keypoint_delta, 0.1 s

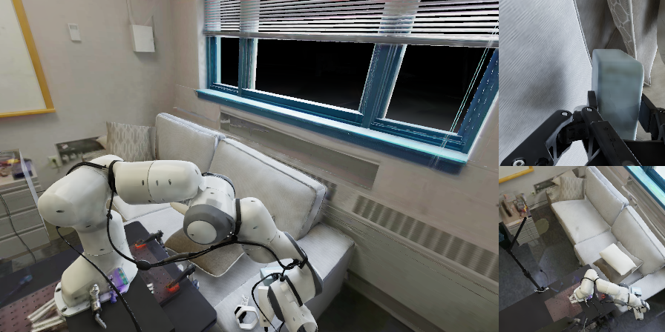R 151 892 710, -16 48 86, -8 -88 48, 39. Camera 1058, 2 44 90, 100 -5 0

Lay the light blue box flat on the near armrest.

R503516502497462521503530483
